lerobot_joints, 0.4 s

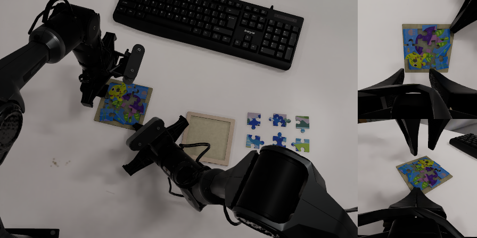R joints 64 129 -48 26 -46 -8, 270 95 14, 62 60 -50, 70 -72 0, 0. L joints -19 120 -80 -3 58 85, 365 167 45, -1 -6 -100, -97 22 0, 49. Camera 7 -9 852, 33 2 -94, 3 -100 -1
{"right_j1.pos": 64.5, "right_j2.pos": 128.5, "right_j3.pos": -47.9, "right_j4.pos": 25.6, "right_j5.pos": -45.7, "right_j6.pos": -8.5, "right_grip.pos": 0, "left_j1.pos": -19.2, "left_j2.pos": 119.6, "left_j3.pos": -80.3, "left_j4.pos": -2.8, "left_j5.pos": 57.9, "left_j6.pos": 85.2, "left_grip.pos": 49}

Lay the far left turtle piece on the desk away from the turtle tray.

{"right_j1.pos": 64.5, "right_j2.pos": 128.5, "right_j3.pos": -47.9, "right_j4.pos": 25.6, "right_j5.pos": -45.7, "right_j6.pos": -8.5, "right_grip.pos": 0, "left_j1.pos": -18.6, "left_j2.pos": 120.5, "left_j3.pos": -78.6, "left_j4.pos": -4.8, "left_j5.pos": 55.3, "left_j6.pos": 86.0, "left_grip.pos": 49}
